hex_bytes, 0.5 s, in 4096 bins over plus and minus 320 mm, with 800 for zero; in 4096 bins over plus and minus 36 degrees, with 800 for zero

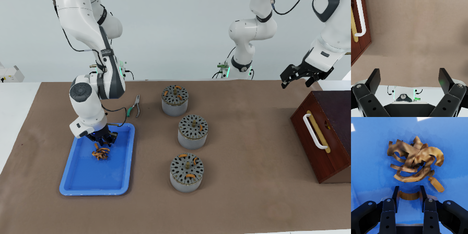R -289 845 471, 0 100 1, -99 0 11, 34. L 442 535 543, -1 99 14, -100 0 -9, 88. Camera 865, 2 80 60, 100 -3 0

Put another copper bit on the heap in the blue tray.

800801801800800800FFF800800800800800800000
